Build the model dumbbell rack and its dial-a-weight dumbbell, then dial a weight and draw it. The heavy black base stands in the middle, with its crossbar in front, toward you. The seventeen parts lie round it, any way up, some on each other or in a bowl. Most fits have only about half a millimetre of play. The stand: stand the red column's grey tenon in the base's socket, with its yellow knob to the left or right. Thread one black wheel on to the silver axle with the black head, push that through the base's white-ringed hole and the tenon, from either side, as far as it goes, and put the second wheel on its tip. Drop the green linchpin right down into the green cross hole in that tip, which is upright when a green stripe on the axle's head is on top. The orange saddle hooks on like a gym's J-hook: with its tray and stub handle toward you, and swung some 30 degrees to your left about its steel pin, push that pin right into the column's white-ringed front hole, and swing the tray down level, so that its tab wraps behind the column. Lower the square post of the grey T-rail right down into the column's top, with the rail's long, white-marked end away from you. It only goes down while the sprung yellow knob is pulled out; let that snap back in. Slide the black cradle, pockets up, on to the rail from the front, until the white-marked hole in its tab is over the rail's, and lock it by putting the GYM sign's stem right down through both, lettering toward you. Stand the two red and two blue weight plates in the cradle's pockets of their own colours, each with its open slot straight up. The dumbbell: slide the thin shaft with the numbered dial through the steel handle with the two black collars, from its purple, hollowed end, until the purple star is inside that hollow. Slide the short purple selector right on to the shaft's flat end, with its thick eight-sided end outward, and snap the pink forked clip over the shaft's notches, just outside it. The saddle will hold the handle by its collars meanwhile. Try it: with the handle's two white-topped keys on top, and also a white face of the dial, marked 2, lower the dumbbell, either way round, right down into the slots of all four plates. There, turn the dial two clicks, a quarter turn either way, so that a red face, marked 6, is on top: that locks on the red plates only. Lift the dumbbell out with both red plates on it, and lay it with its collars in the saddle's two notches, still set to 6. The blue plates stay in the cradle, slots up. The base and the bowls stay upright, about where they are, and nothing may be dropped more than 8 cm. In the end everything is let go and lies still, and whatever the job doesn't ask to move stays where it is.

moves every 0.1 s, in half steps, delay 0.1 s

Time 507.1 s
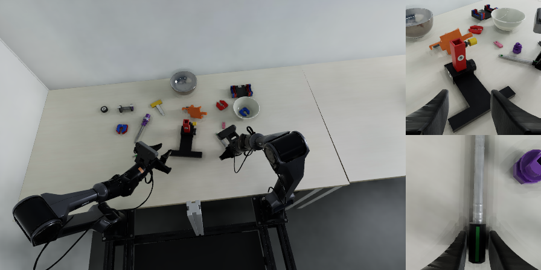C562 R527747362482595526583500556017 L458709347548544576583505444041

R498498501500500500486
R498498501500500500486
R498500501500500500486
hold
hold
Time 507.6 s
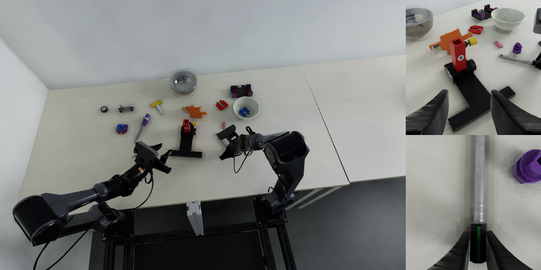C562 R527748362482595526583500556014 L458709347548544576583505444041

hold
hold
R500484500 L479488502501494502500
R501468502500502500490 L459474506502486504500
R501454502 L454464497501486502500
